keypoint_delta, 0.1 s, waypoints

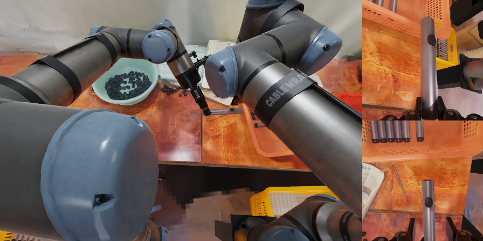R 166 505 344, 0 100 -8, 5 -8 -100, 42. L 85 579 336, 49 70 -53, 5 -63 -78, 22. Camera 750, -1 89 46, 100 2 0

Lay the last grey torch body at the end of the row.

R485495499500499494499499503 L506499503498511513501483478
